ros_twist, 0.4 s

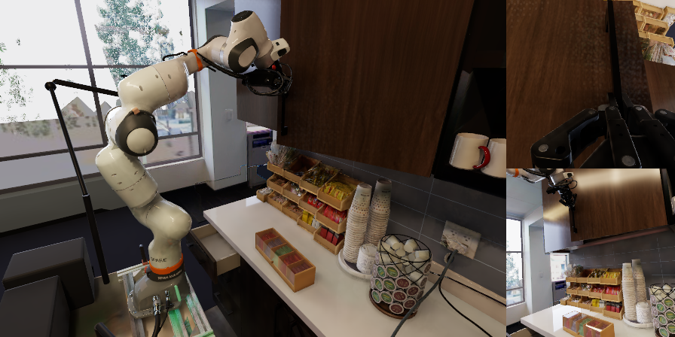R 526 30 822, 66 22 -72, -33 94 -1, 10. Camera -129 -869 929, 46 81 -36, 87 -50 0

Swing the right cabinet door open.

twist: {linear: {x: -0.095, y: -0.047, z: 0.000}, angular: {x: 0.01, y: 0.01, z: 0.20}}
gripper: {position: 0.000}
